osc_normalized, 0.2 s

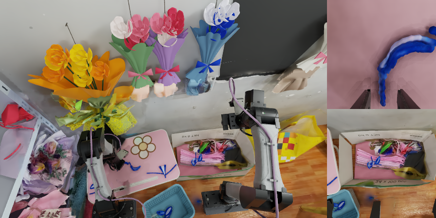R 272 -324 771, 44 -1 -90, -2 -100 0, 90. L 275 309 310, -2 0 -100, -55 -83 1, 24. Camera -93 12 1455, 57 -3 -82, -10 -99 -3

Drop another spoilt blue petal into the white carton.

[0.000, 0.000, 0.000, 0.000, 0.000, 0.000, -1.00, -0.004, 0.000, -0.028, 0.000, 0.000, 0.000, 0.47]
